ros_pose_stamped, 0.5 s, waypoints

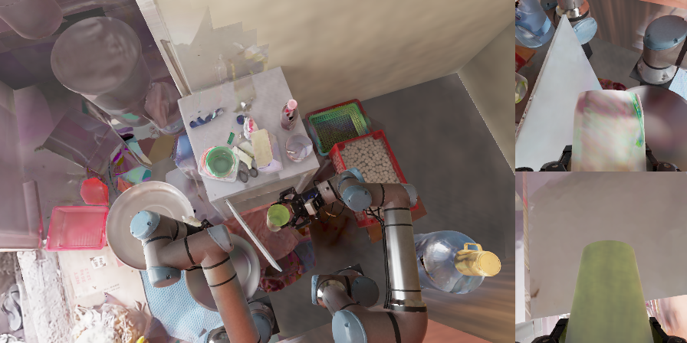R 370 31 605, -11 96 -27, -98 -6 17, 76. L 356 281 625, -24 -37 -90, -51 83 -21, 64. Camera 266 142 1705, 25 -9 -96, -31 -95 0
right_pose: {position: {x: 0.3696, y: 0.0311, z: 0.6048}, orientation: {x: -0.547, y: 0.582, z: 0.482, w: 0.361}}
right_gripper: {position: 0.0764}
left_pose: {position: {x: 0.3559, y: 0.2810, z: 0.6247}, orientation: {x: 0.245, y: -0.943, z: 0.152, w: 0.167}}
left_gripper: {position: 0.0640}

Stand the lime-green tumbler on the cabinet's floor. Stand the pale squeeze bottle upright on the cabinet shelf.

right_pose: {position: {x: 0.3850, y: 0.0790, z: 0.4483}, orientation: {x: -0.532, y: 0.661, z: 0.417, w: 0.325}}
right_gripper: {position: 0.0368}
left_pose: {position: {x: 0.3242, y: 0.1560, z: 0.6808}, orientation: {x: -0.050, y: -0.967, z: 0.197, w: 0.153}}
left_gripper: {position: 0.0240}
